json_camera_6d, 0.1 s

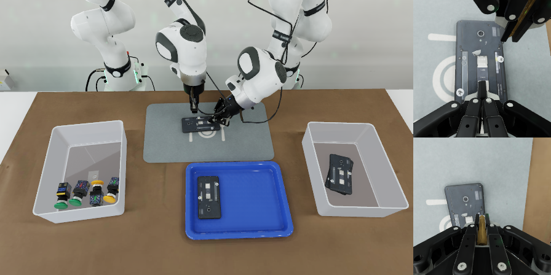R -47 -111 1051, -2 57 82, -2 -82 57, 11. L 21 -69 1068, -63 42 66, -7 -87 49, 0. Camera 853, 2 -58 -81
{"right": {"position": [-0.047, -0.111, 1.051], "rotation": [-1.000, 0.005, -0.022, -0.016, -0.825, 0.565], "gripper": 0.011}, "left": {"position": [0.021, -0.069, 1.068], "rotation": [-0.773, -0.265, -0.576, -0.066, -0.870, 0.488], "gripper": 0.000}}

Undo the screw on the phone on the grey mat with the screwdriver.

{"right": {"position": [-0.047, -0.110, 1.051], "rotation": [-1.000, 0.001, -0.030, -0.018, -0.820, 0.572], "gripper": 0.000}, "left": {"position": [0.019, -0.067, 1.072], "rotation": [-0.774, -0.265, -0.575, -0.063, -0.872, 0.486], "gripper": 0.000}}
